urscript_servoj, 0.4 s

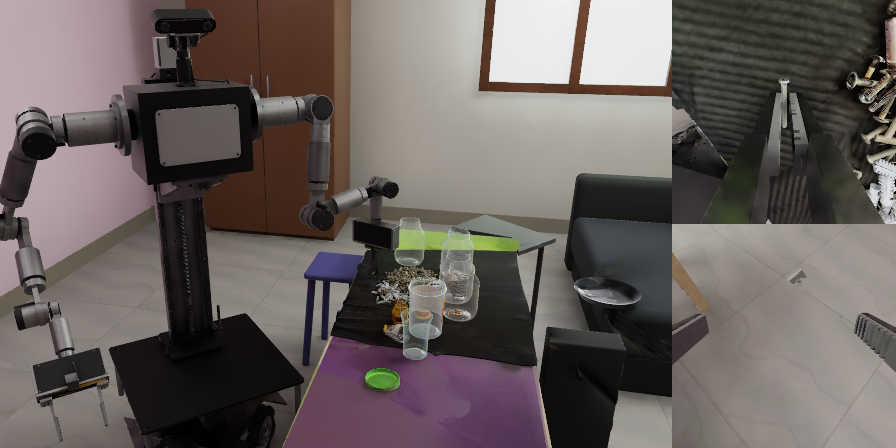R joints 72 -70 -96 -75 24 5 -3, 393 -394 -48, 77 2 -64, 1 -100 -1, 92. L joints -99 -98 0 -108 8 100 -23, 104 597 13, 0 1 -100, 91 41 1, 6. Torso joints 511. Base. Camera 1652 -445 860, -82 47 -34, 50 87 0
servoj([1.2634, -1.2270, -1.6822, -1.3036, 0.4136, 0.0926, -0.0466]) # right
rq_move(0) # right
servoj([-1.7195, -1.7111, 0.0009, -1.8929, 0.1473, 1.7433, -0.3963]) # left
rq_move(239) # left
set_torso([0.511])
set_base([0.000, 0.000, 0.0000])

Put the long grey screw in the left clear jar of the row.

servoj([-1.7191, -1.7066, 0.0031, -1.9042, 0.1494, 1.7667, -0.3949]) # left
rq_move(255) # left
